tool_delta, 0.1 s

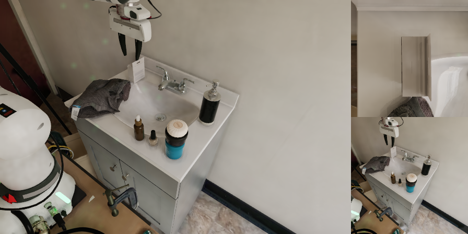R -171 388 798, -2 100 -2, 83 1 -56, 67. Camera 548, 5 69 72, 100 -7 0

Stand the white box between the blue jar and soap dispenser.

R511485509499503498499
